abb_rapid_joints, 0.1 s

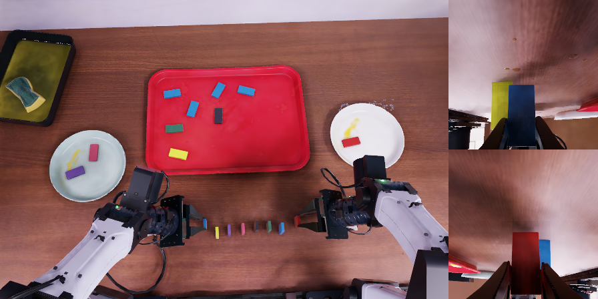R joints -7 80 31 -43 -41 81, 185 -156 45, 3 65 -76, -100 -2 -6, 19. L joints -19 76 27 -21 39 -115, 183 75 51, 5 -69 -73, 100 0 6, 20. Camera 27 28 902, 36 -1 -93, -4 -100 0
T_ROB_R: MoveAbsJ [-6.5,80.4,30.9,-43.0,-41.0,80.7], vmax, fine, tool0;
T_ROB_R: g_MoveTo 19.4;
T_ROB_L: MoveAbsJ [-19.1,75.6,27.1,-21.4,39.3,-115.0], vmax, fine, tool0;
T_ROB_L: g_MoveTo 19.5;

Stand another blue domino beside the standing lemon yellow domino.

T_ROB_R: MoveAbsJ [-6.3,80.0,29.3,-42.7,-42.6,81.2], vmax, fine, tool0;
T_ROB_R: g_MoveTo 12.7;
T_ROB_L: MoveAbsJ [-18.9,74.8,25.3,-21.6,39.6,-115.4], vmax, fine, tool0;
T_ROB_L: g_MoveTo 13.2;
